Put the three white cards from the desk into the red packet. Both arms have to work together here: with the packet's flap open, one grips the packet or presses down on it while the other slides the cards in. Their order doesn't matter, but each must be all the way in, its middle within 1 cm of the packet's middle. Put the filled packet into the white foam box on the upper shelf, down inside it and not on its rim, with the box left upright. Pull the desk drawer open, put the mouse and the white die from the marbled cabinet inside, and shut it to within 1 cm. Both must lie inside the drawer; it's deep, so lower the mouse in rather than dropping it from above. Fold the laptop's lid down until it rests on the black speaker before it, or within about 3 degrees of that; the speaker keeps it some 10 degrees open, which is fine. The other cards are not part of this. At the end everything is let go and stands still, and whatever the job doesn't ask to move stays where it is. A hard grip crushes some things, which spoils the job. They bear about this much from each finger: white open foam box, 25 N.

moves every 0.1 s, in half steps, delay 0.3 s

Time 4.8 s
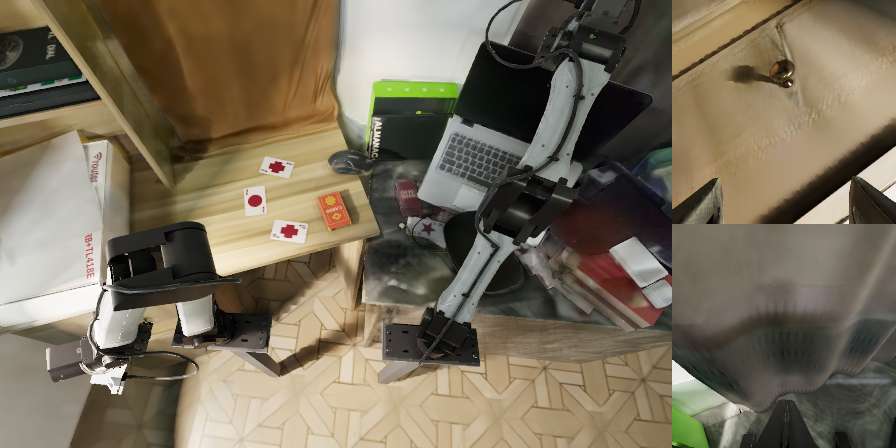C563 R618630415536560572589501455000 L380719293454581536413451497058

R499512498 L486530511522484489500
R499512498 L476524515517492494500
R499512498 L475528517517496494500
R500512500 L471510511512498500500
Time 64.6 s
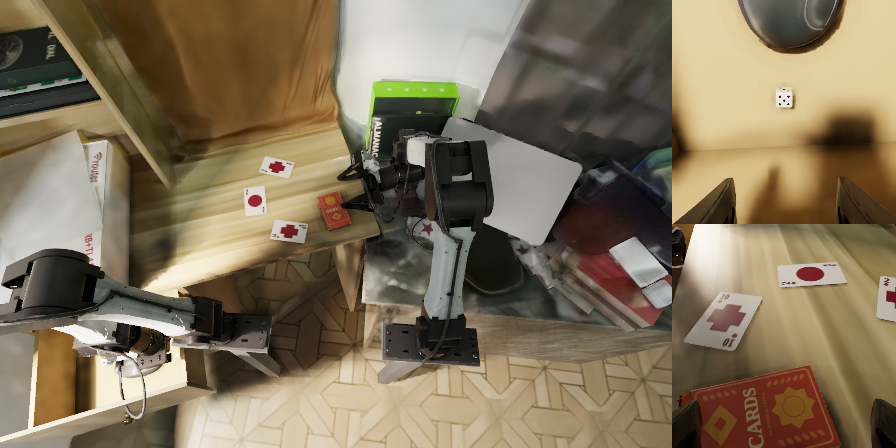C563 R504697374407536488488502599080 L396747287502600502475499597047

L500476500
L500476500
L497476499
L497478499
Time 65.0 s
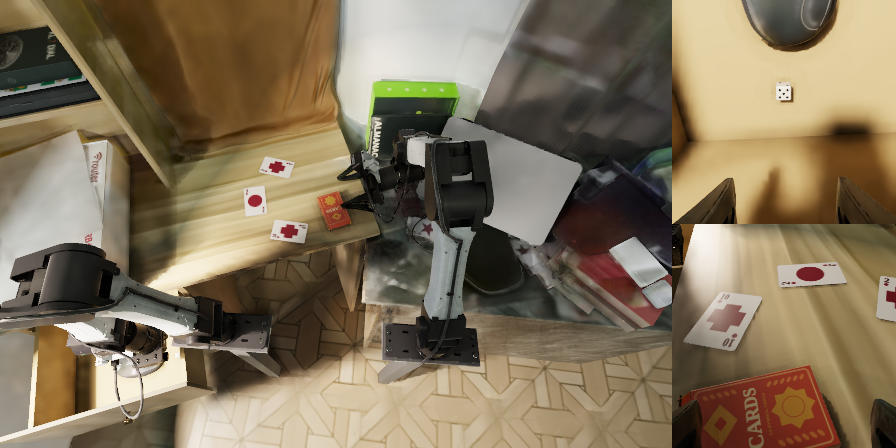C563 R504697374407536488488502599080 L396743287502600502475499597047

L495484499
L496490500
L496492500
L497492499
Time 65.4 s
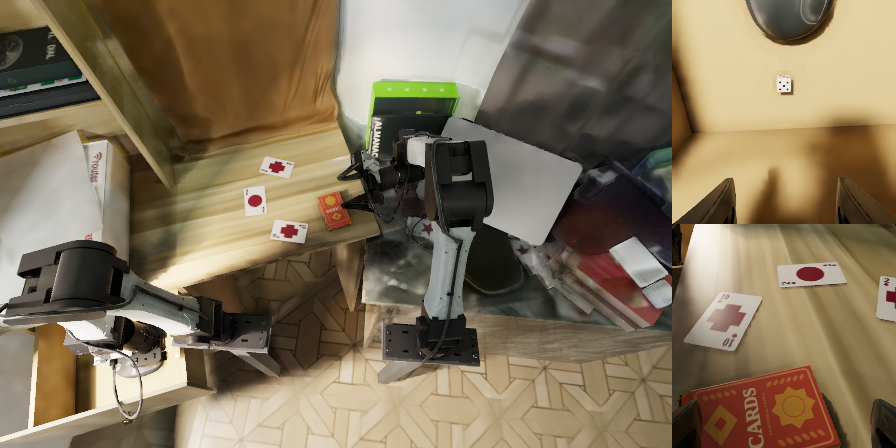C563 R504697374407536488488502599080 L396741287502600502475499597047

L497492499
L497494499
hold
hold
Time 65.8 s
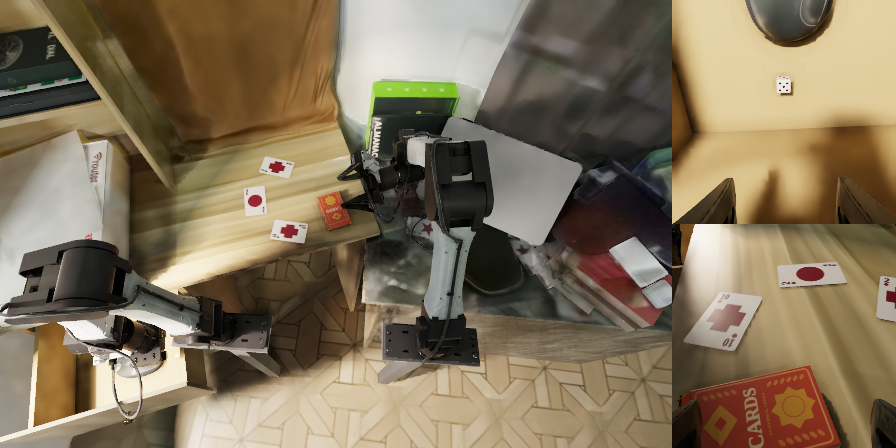C563 R504697374407536488488502599080 L395740287501600502475499597047

hold
L502470499
L502442499
L487428498499502505500
L472452496499502510500
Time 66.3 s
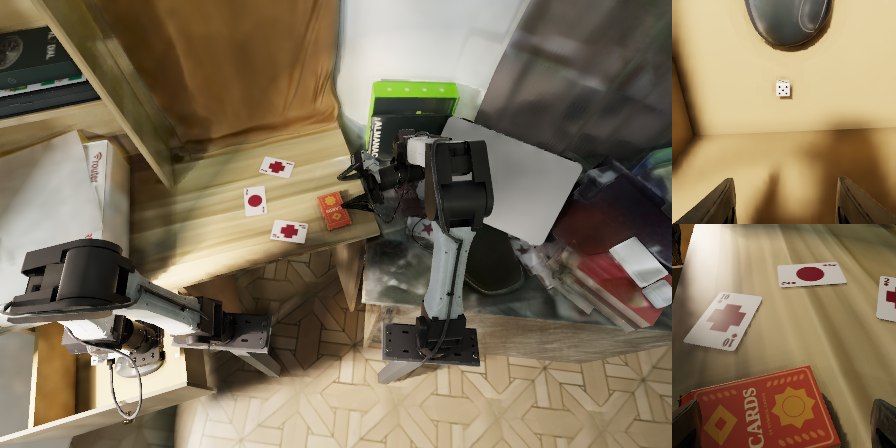C563 R504697374407536488488502599080 L397739287503600502475499597047

L469460495499502510493
L480460498499502505493
L479456496499500505486
L472460496498500508486
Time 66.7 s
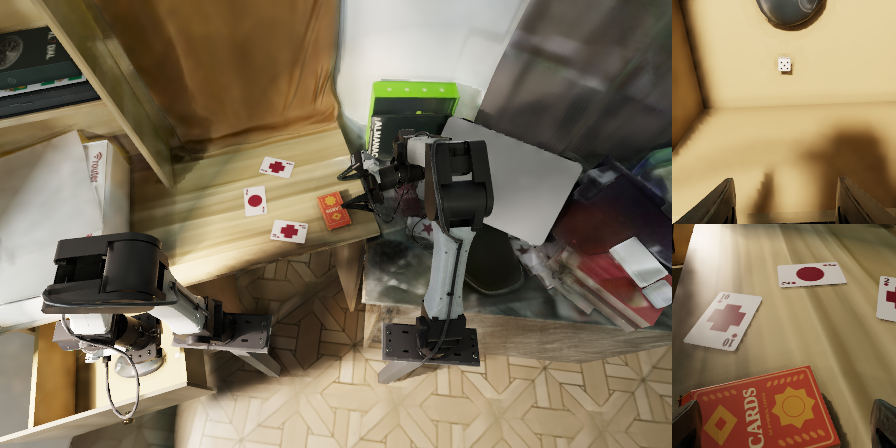C563 R504697374407536488488502599080 L398730287503600502475499597045

L475468497500502507486
L477474497499502505486
L477474497499502505486
L477474497499502505488
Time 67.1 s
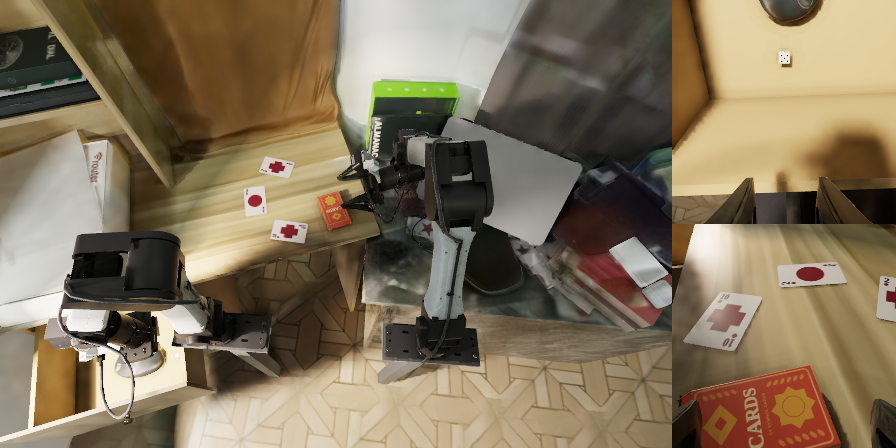C563 R504697374407536488488502599080 L398724287503600502475499597025

L477474497500502507491
L477476497500502507494
L479482496499502505500
L479488496
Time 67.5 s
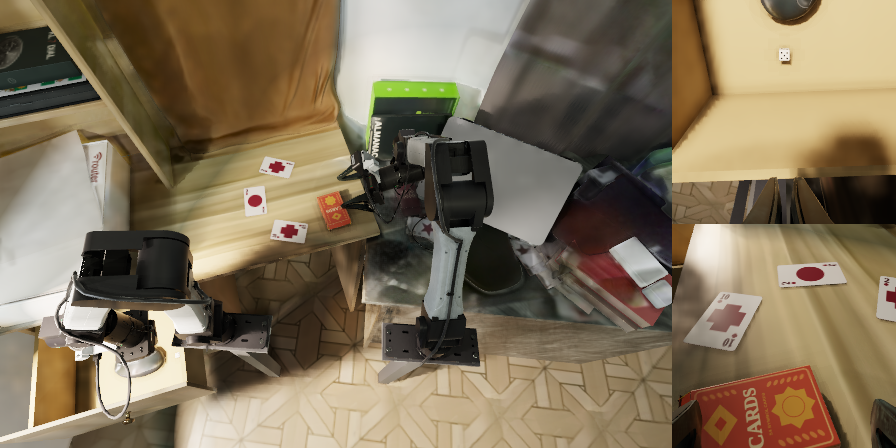C563 R504697374407536488488502599080 L398721287503600502475499597003

L480490498
L482492497
L480492498
L482492497
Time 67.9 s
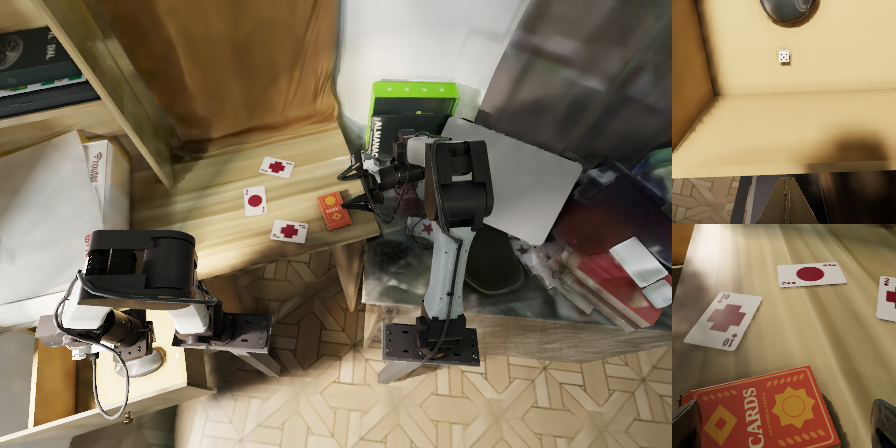C563 R504697374407536488488502599080 L398720287503600502475499597000

L485494498
L493498500
hold
hold
hold
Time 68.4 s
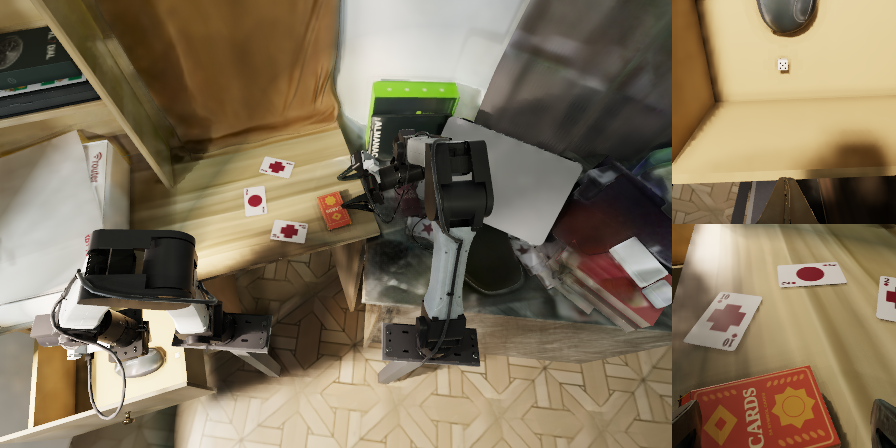C563 R504697374407536488488502599080 L395719287500600501475499597000

L505490474510498501500
L510478447519498505500
L506476449521500508500
L500472451527506514500
L499470444534508517500
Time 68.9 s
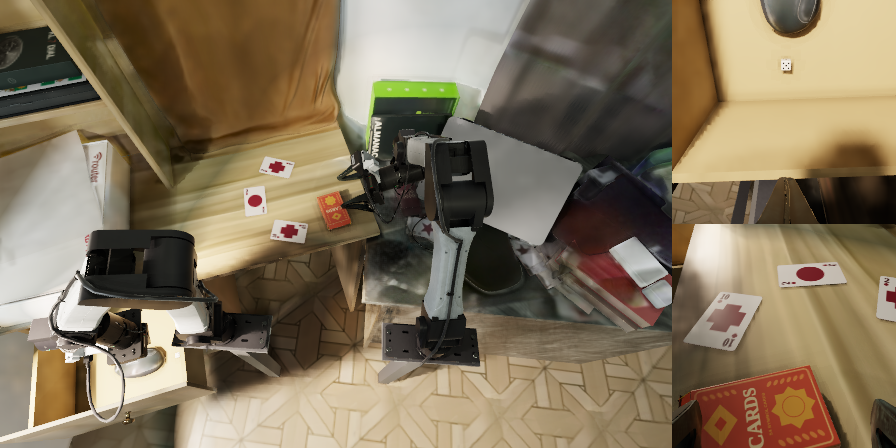C563 R504697374407536488488502599080 L397718282502600503470498595000

L500470434536508518500
L497482460529512517500
L495490461533514520500
L499494452539512521500
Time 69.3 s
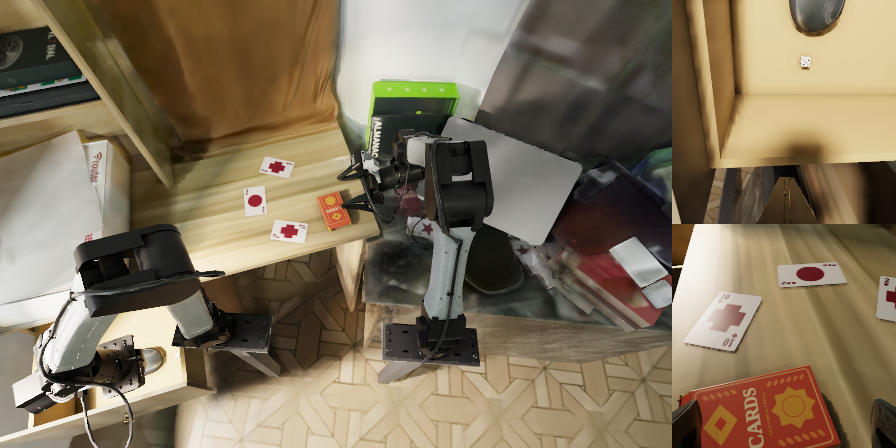C563 R504697374407536488488502599080 L399713270499599516466484593000

L496498451536508520500
L494500452533510524500
L493500455533508524500
L495512449536504525500
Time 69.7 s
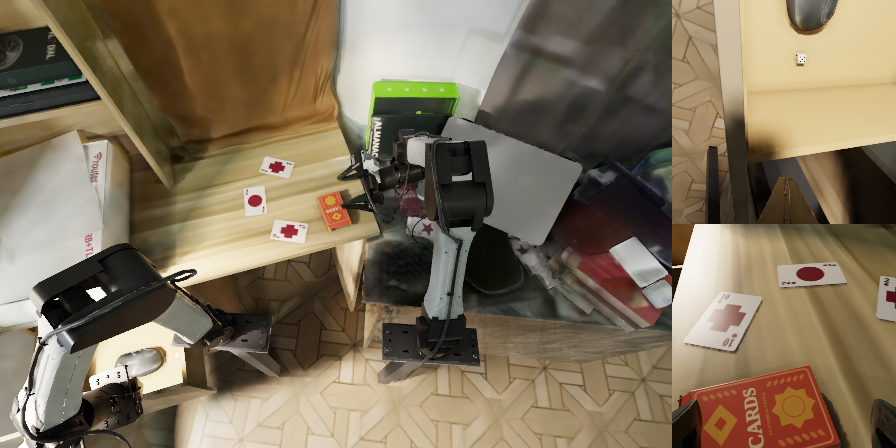C563 R504697374407536488488502599080 L400712260495594533468467589000

L494522452539504525500
L492542472536504525500
L489556490528502523500
L487558513527500521500
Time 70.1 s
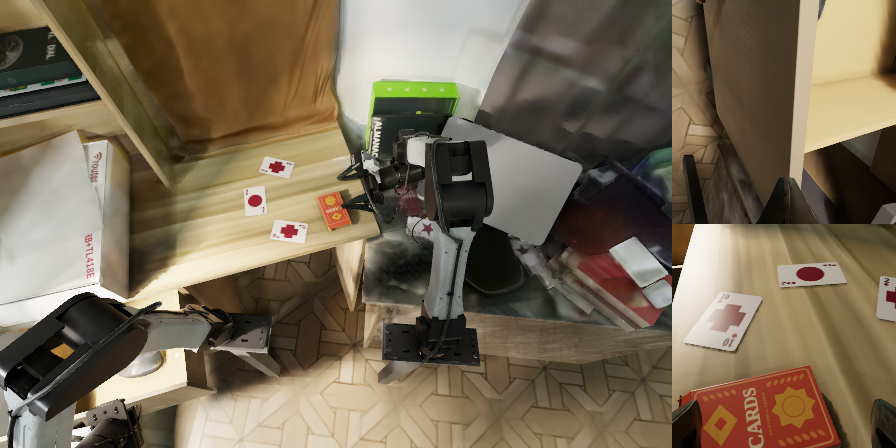C563 R504697374407536488488502599080 L402713251490586551471449581000

L483560518524498520500
L474544542526496519500
L470526565528494518500
L466514586529492517500
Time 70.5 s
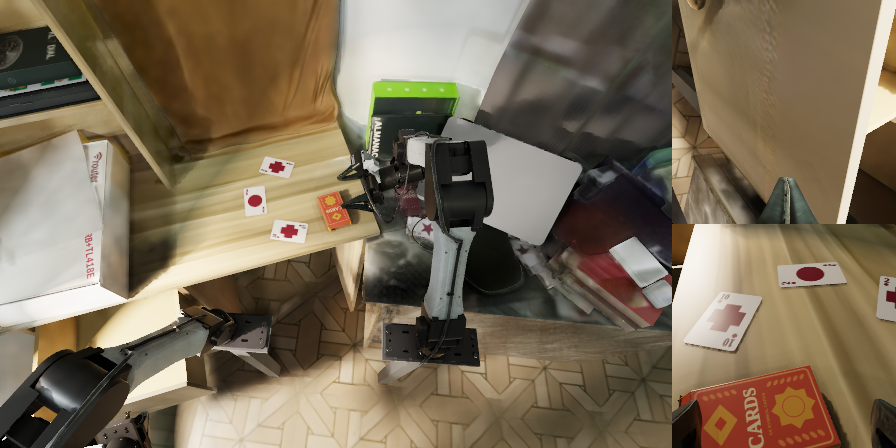C563 R504697374407536488488502599080 L401723251487577563477436573000

L474508579527494514500
L475506586528492511500
L472502604533492512500
L469502622538492509500
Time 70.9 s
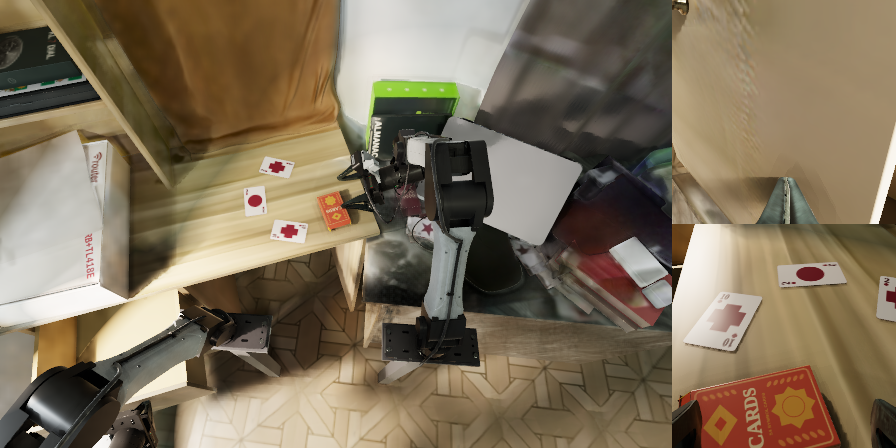C563 R504697374407536488488502599080 L398728257483571568481430569000

L473496606537490508500
L475494604531486505500
L474494603524486504500
L472490611523488503500
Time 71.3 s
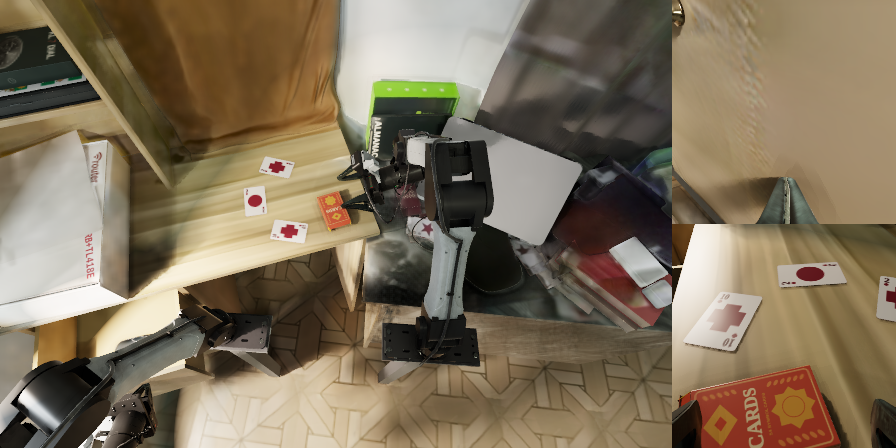C563 R504697374407536488488502599080 L394729268482565574486424563000

L479480592522488501500
L478476591522486501500
L475480590520484502500
L470480600520486502500
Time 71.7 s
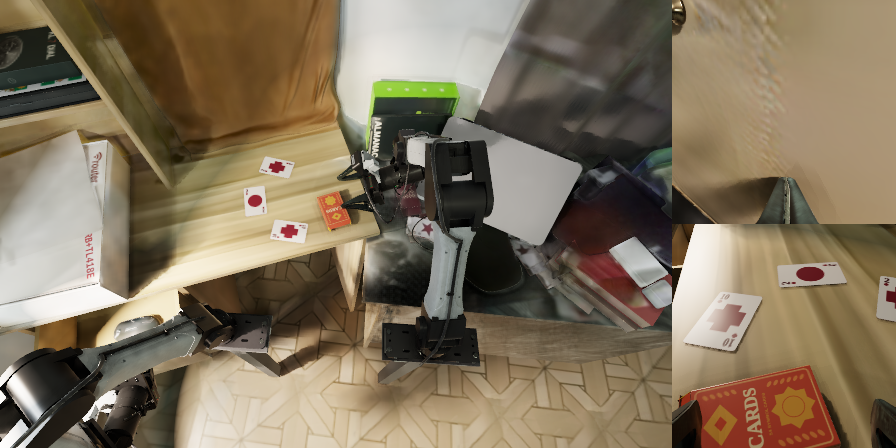C563 R504697374407536488488502599080 L391732281482561577487421560000

L478474586523484500500
L480470590525484499500
L478472591523484500500
L476472603524486497500
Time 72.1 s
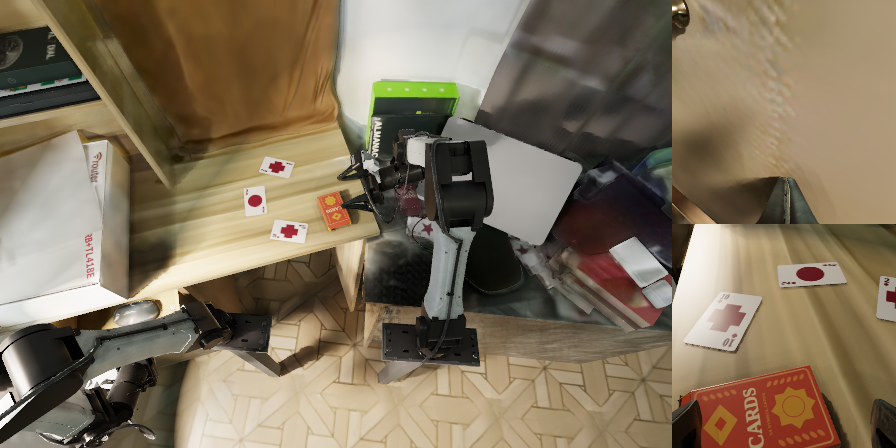C563 R504697374407536488488502599080 L388733292482561577488421560000

L486468584529486494500
L495466569529484489500
L497468556524486493500
L495470557520490495500
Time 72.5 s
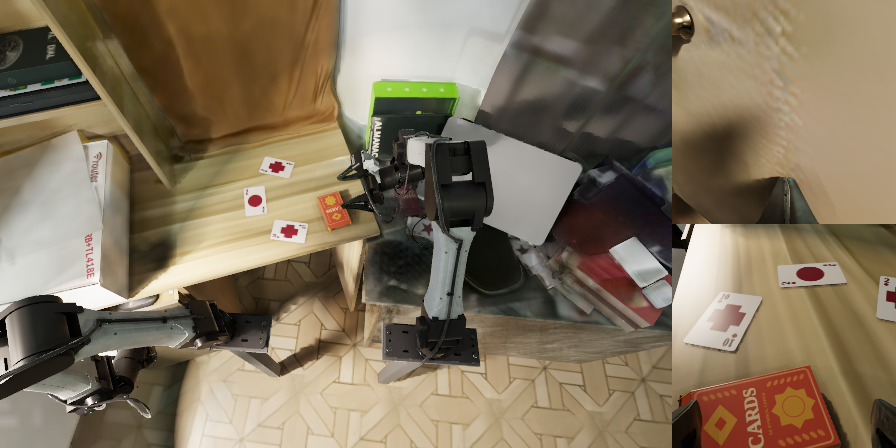C563 R504697374407536488488502599080 L383734304480560577490420559000

L496470559521492496500
L500470547521492496500
L506470534522494494500
L517462497516496495500
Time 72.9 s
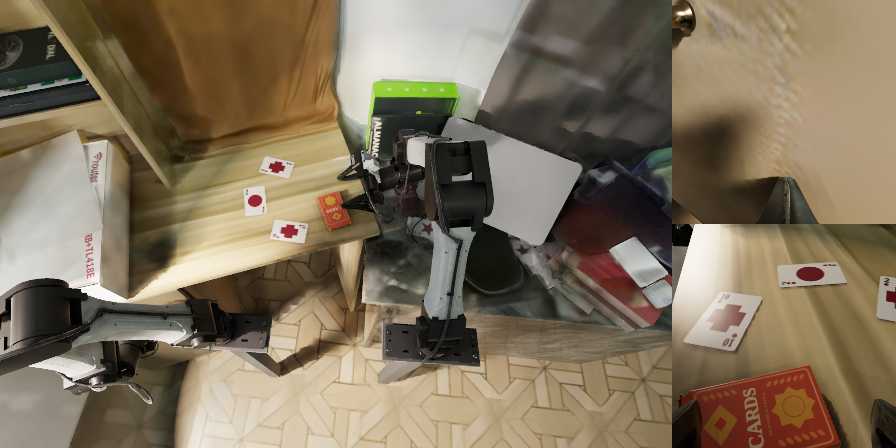C563 R504697374407536488488502599080 L381734310477559577487420558000

L523452469511498498500
L518450442501500509500
L492464449495502522500
L498446450479506520500
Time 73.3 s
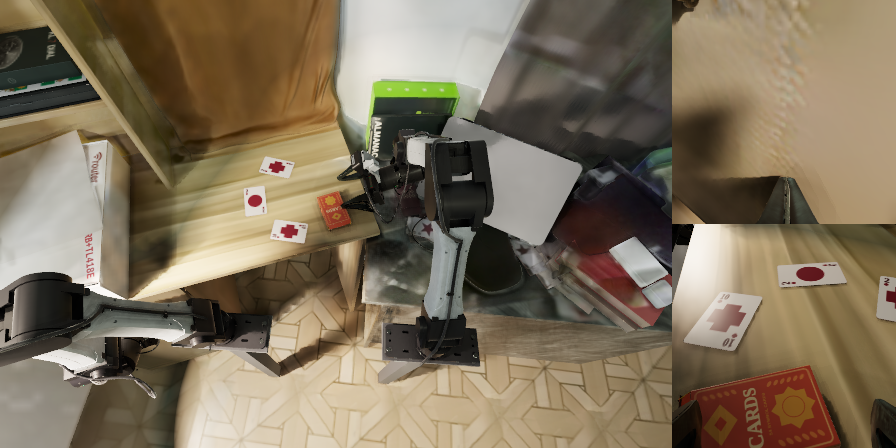C563 R504697374407536488488502599080 L386731310483558580475419553000

L513420448470506509500
L514394438459504506500
L509392434452504506500
L506412456449504501500
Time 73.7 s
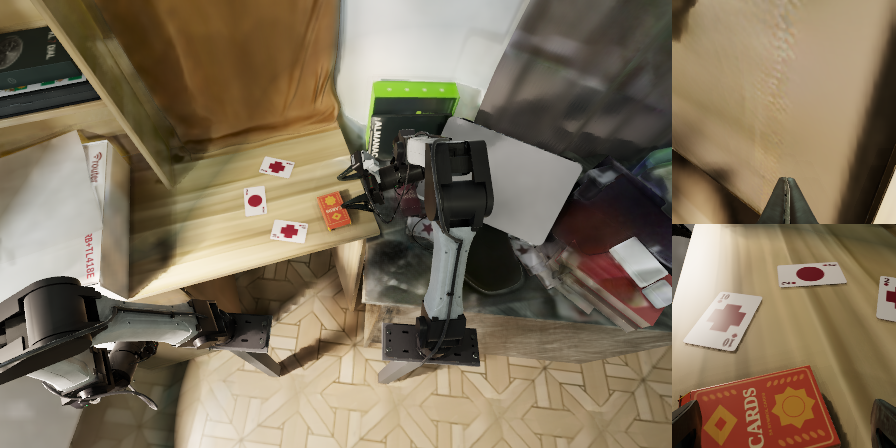C563 R504697374407536488488502599080 L388721302483562577475422557000

L503432475447502497500
L506444491449498489500
L508444498450494484500
L504444495450490484500
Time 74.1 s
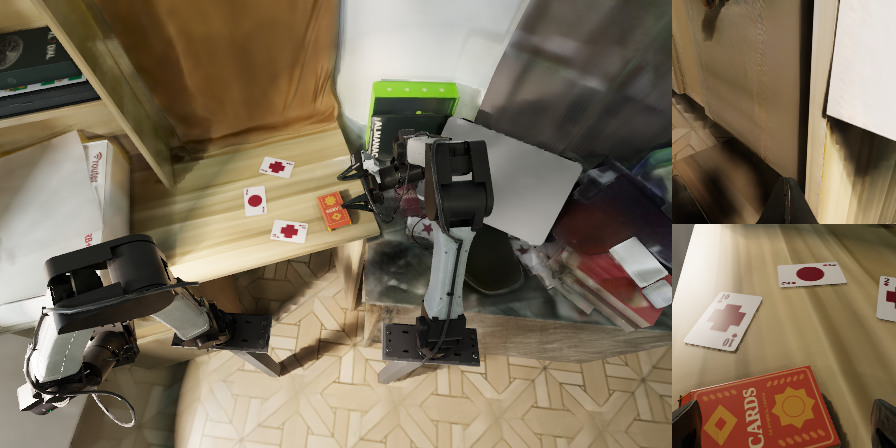C563 R504697374407536488488502599080 L389704296484580559481439577000

L502442492448488485500
L503446493448488487500
L504448495446488488500
L507454500445488491500
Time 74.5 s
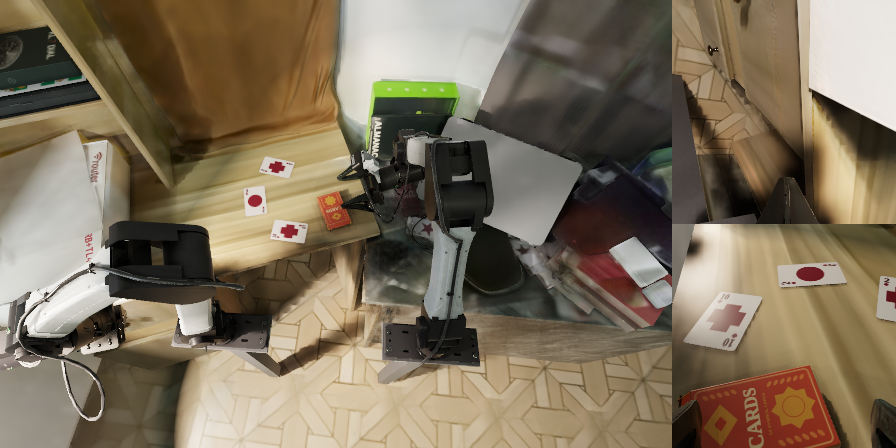C563 R504697374407536488488502599080 L390694298494593536481463591000

L507458503446488493500
L509464515459500502500
L509470527472514508500
L515482540482522509500
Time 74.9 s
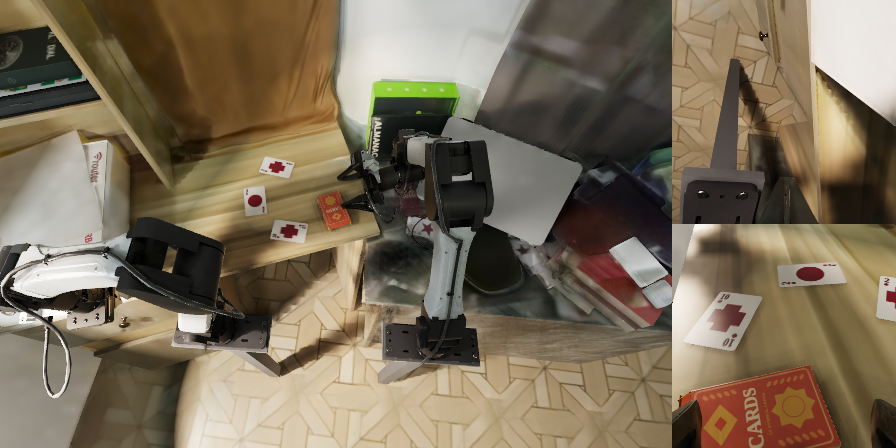C563 R504697374407536488488502599080 L392685301501599511483490598000

L518486548489526509500
L522490552492526510500
L525492553493526511500
L530494552496526512500
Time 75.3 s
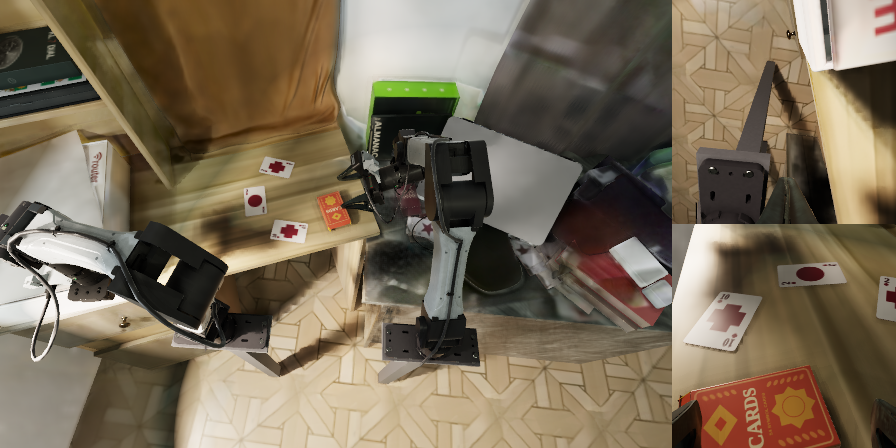C563 R504697374407536488488502599080 L395682309500600498499502600000

L532494548496526512500
L537496545497526511500
L540498543497526511500
L543500539497524511500
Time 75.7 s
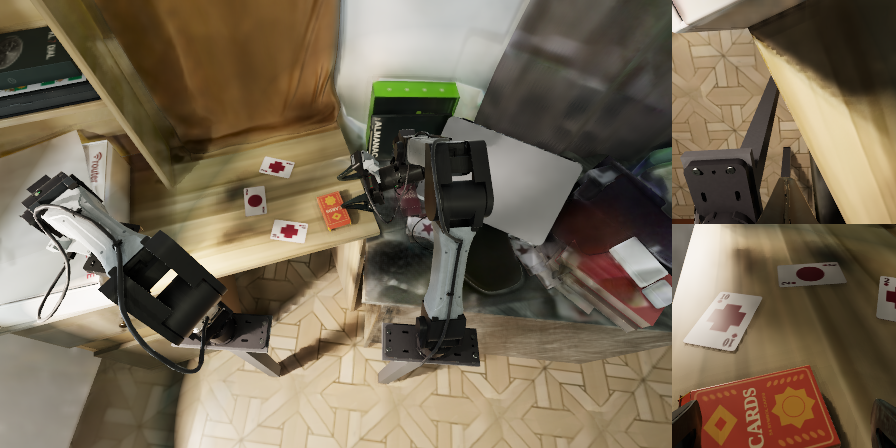C563 R504697374407536488488502599080 L401681319495600496520505598000

L546502537499524510500
L548506532499522510500
L550508528499522510500
L561512526502520511510
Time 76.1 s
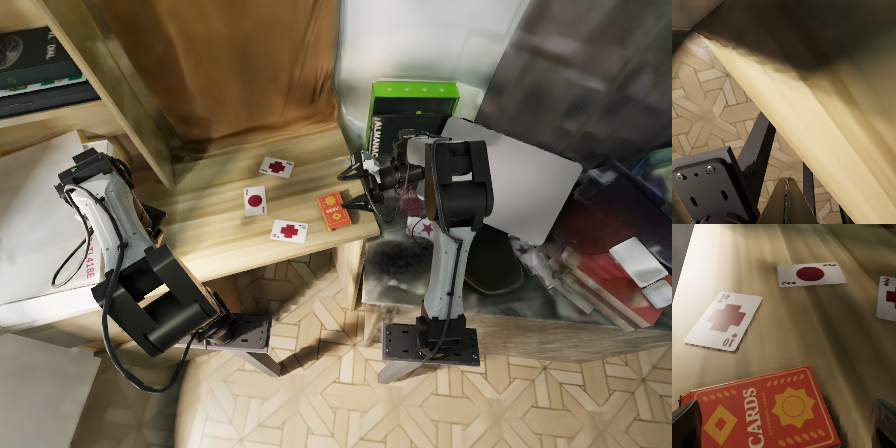C563 R504697374407536488488502599080 L409680328489599496539508592000

L568516524506518510510
L573518523508516509507
L548516510506506506500
L549518508506502506512
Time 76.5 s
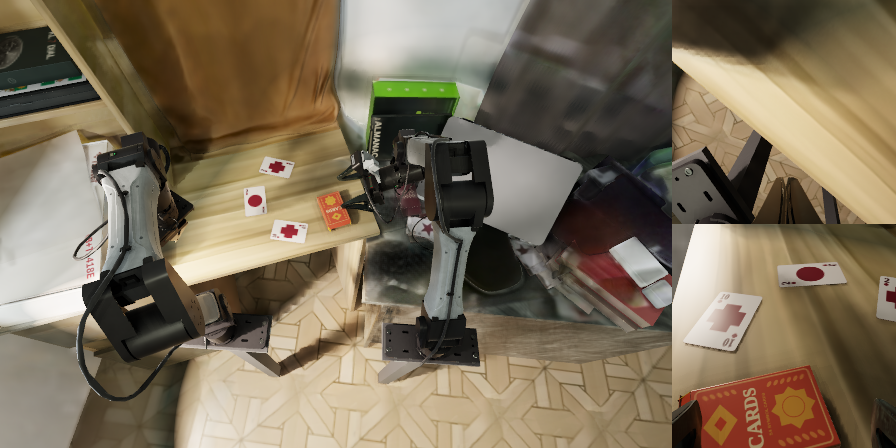C563 R504697374407536488488502599080 L420680335484599500556509583009

L557520510507504507512
L572522515510508505506
L548520506508500505500
L547520504506500506512
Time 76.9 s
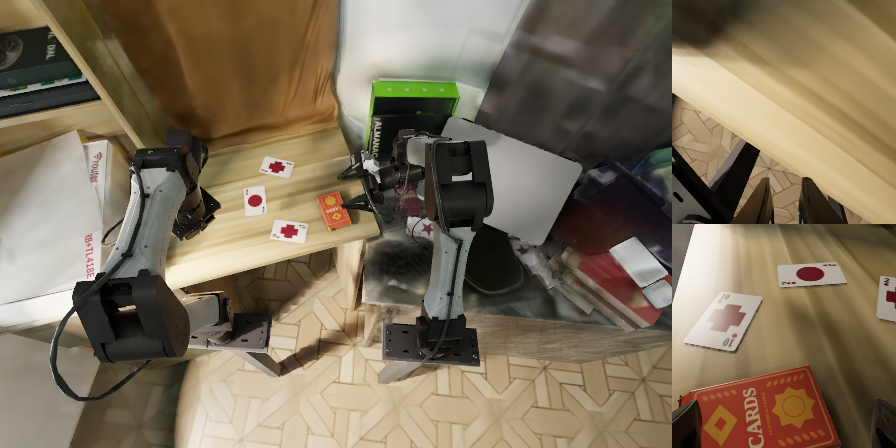C563 R504697374407536488488502599080 L431681339481598506565507576020

L555522509507502507512
L569526514509506506506
L545526508504500507500
L544524506505500509513
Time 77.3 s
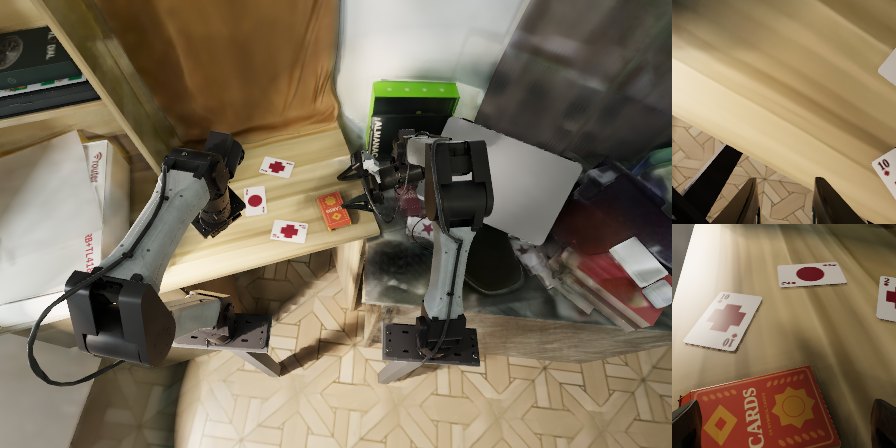C563 R504697374407536488488502599080 L442682342481597514571504570032

L551524511508504509513
L567524518510508508506
L543518513507502507500
L545514517509502506512
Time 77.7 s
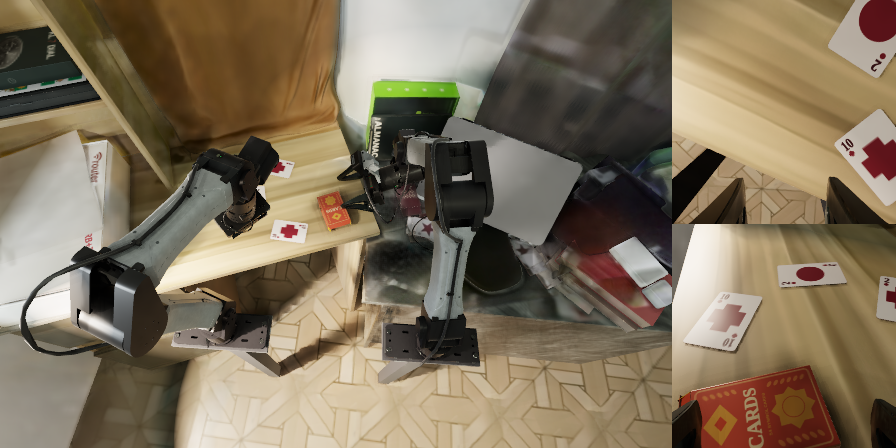C563 R504697374407536488488502599080 L453684344480596520576503565044

L558508526515506505512
L574508532516510504506
L550506524512506504500
L551506525512506504512
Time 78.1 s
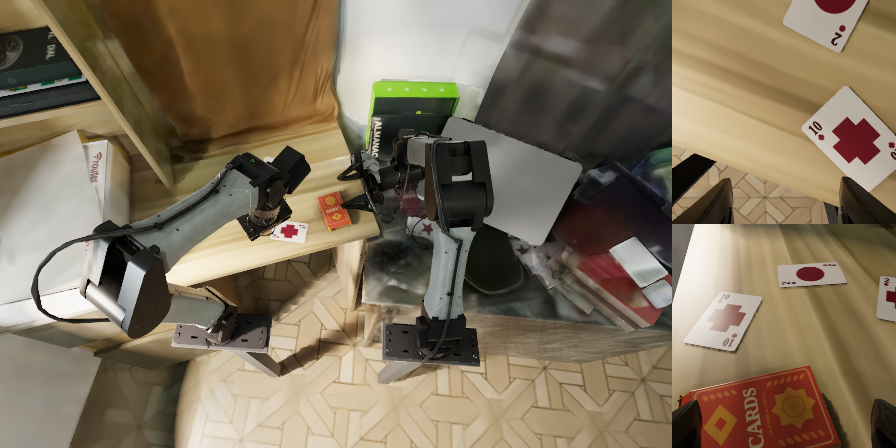C563 R504697374407536488488502599080 L463688346479595525581503559055

L560506529513508506512
L576510533515512505506
L552508524512506504500
L550508524513508506512
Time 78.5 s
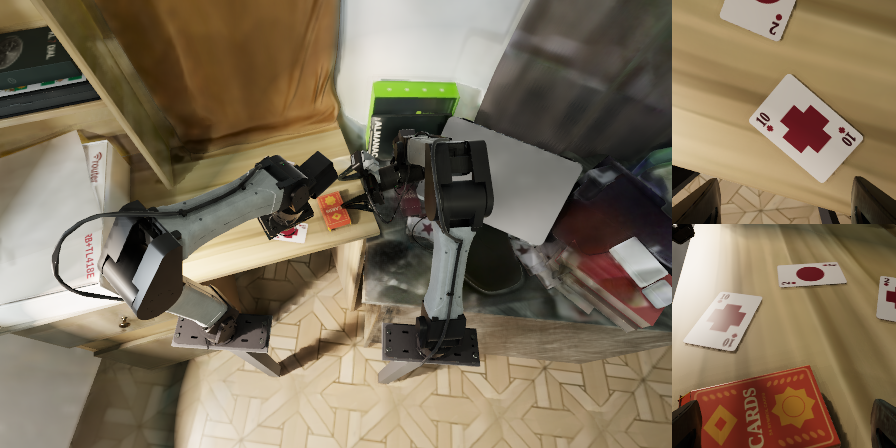C563 R504697374407536488488502599080 L474689350479593531585502552066

L560506529515510505512
L573510531515512505506
L552508524510508505500
L543506521510508505512
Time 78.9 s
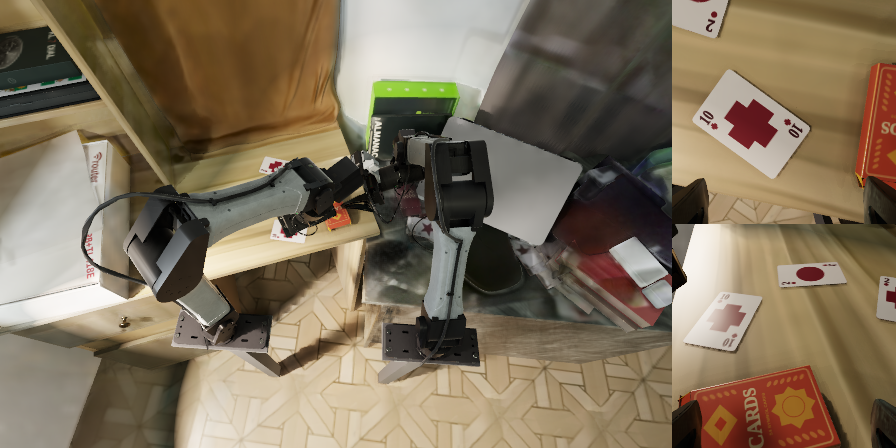C563 R504697374407536488488502599080 L485690353480590538589501545078

L539504521510506505512
L539506521510508505506
L532508518509506504500
L525506518508506505500
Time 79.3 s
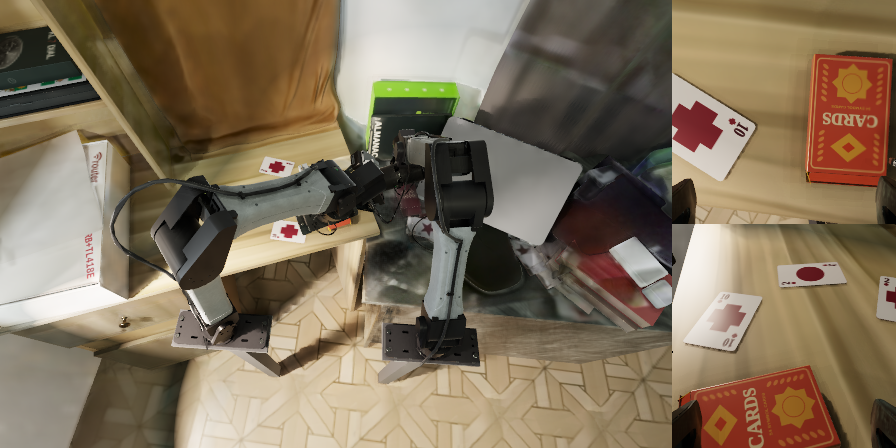C563 R504697374407536488488502599080 L495692356481588543592501540089

L521504515507504503500
L523504514505504501500
R496496498 L527502514507504500500
R493496497 L530502515506506499500
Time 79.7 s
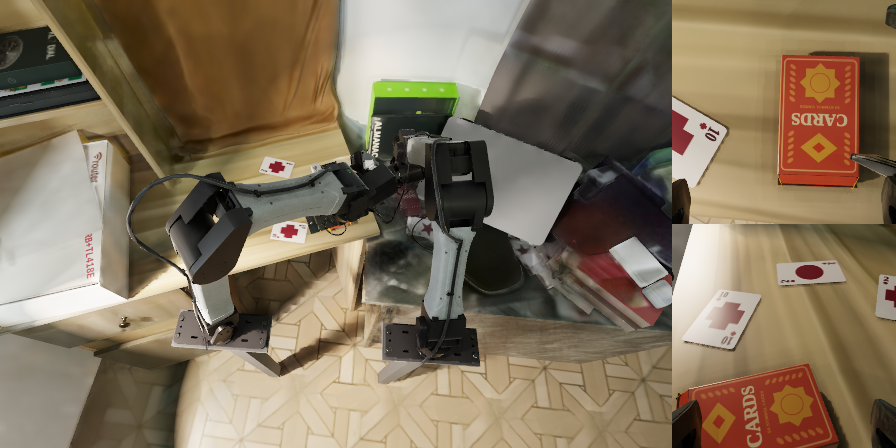C563 R505698374408537488488502599080 L498693357480587545593502537089

R492494495 L533502515506506499500
R490494495 L532502513505506497500
R490492495499498505500 L532502513504504495500
R489492493497498507500 L531500512505504492500
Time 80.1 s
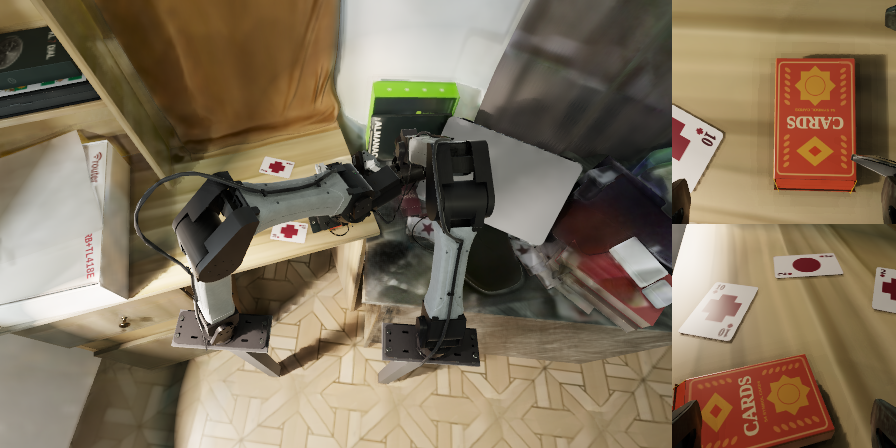C563 R505698374408538489489501599080 L499693358478586547593504535089

R489492493497498507500 L530500510504502491500
R489490493497498507500 L530500510504502491500
R489490493497498507500 L530500510504502491500
R489490493497498507500 L530500510504502491500
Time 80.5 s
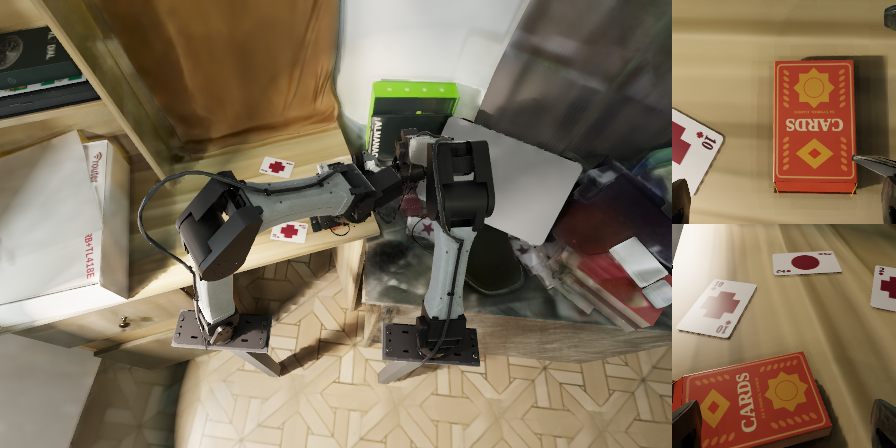C563 R506698375408539490489500599080 L499693358477585547594506535089

R489492493497498507500 L530500510504502491500
R489492493497498507500 L530500510504502491500
R489492493497498507500 L530500510504502491500
R489492493496498505500 L530500510504502491500
R489492493496498505500 L530500510504502491500
R489492493497498507500 L530500510504502491500
R489492493497498507500 L530500510504502491500
R502486508496502505500 L530500510504502491500
R515482521496506505500 L530500510504502491500
R524478535497508507500 L530500510504502491500
R527480540500510507500 L524506509502502492500
R528482542501510506500 L520512502499502494500
R523488533501508506500 L512514497
R522490531500508504500 L506514494
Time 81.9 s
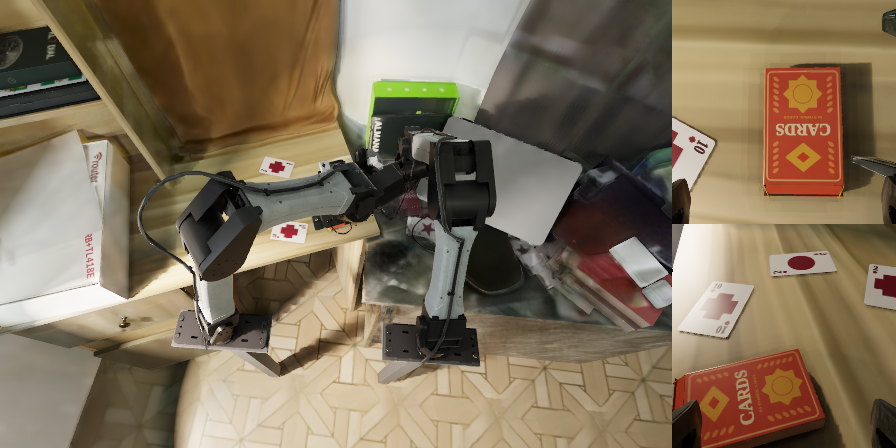C563 R508696377408538491491502600080 L501692360480584550594502534089

R526502531502508499500 L498504497
R530510531501508495500 L494496501
R533516531500508493500 L492494502
R536518532500510493500 L492494502
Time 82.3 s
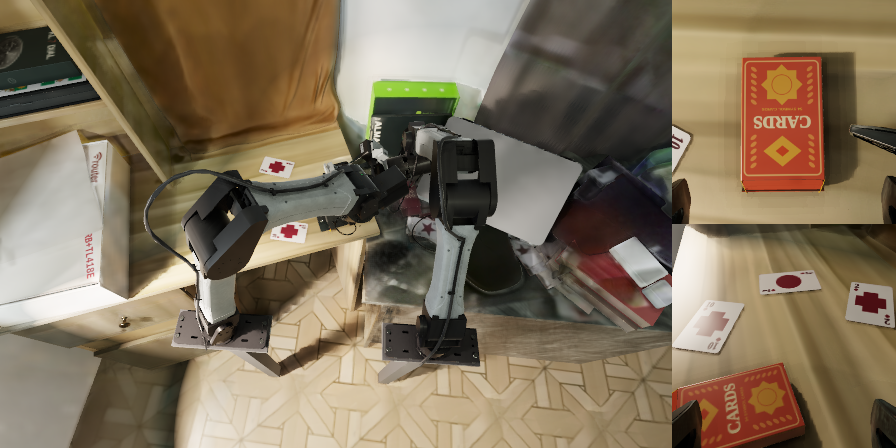C563 R508692379406533492493502600080 L504694359483586548594500533089

R541518533500510493500 L492494502
R540520532499510491500 L492494502
R536520528502508492500 L495494503
R530522522501506490500 L495494503
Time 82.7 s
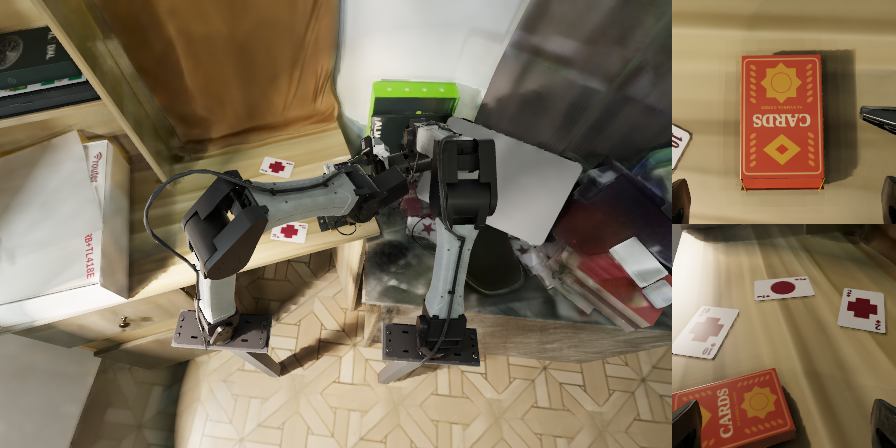C563 R509691381406532493494502600080 L504694359483586548594501533089

R529522520501506490500 L497494502
R529522520501506490500 L497494502
R529524520501506490500 L497494502
R527522517501504490500 L498496501
R518518510502502492500 L500496500
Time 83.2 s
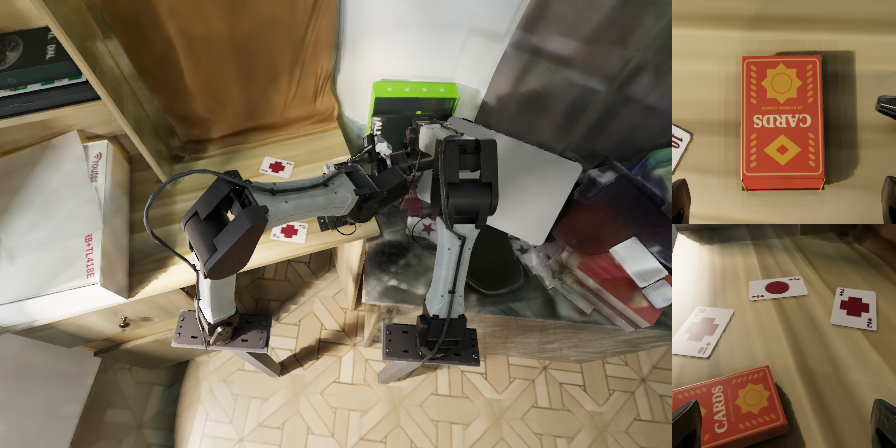C563 R510691382405532495495502600080 L504694359482586548594501533089

R508512505501500495500 L500496500
R503506501
hold
hold
